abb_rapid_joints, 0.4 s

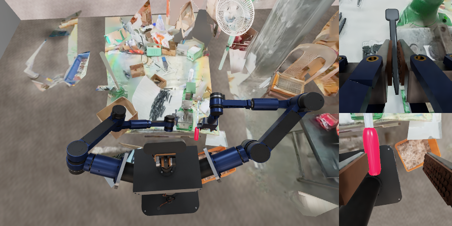R joints 25 25 -130 108 83 93, 233 -264 376, 11 -2 -99, -19 -98 0, 62. L joints -162 -110 45 -27 -54 86, 483 -82 94, 66 -20 -73, -22 -97 7, 5. Camera -186 -16 1457, 46 -1 -89, -5 -100 -1
T_ROB_R: MoveAbsJ [24.5,25.5,-129.9,108.4,83.3,93.5], vmax, fine, tool0;
T_ROB_R: g_MoveTo 61.7;
T_ROB_L: MoveAbsJ [-161.7,-110.2,44.8,-27.3,-53.7,85.7], vmax, fine, tool0;
T_ROB_L: g_MoveTo 5.4;

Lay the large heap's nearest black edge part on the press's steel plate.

T_ROB_R: g_MoveTo 63.2;
T_ROB_L: MoveAbsJ [-161.9,-111.0,44.0,-27.3,-51.0,87.2], vmax, fine, tool0;
T_ROB_L: g_MoveTo 2.7;
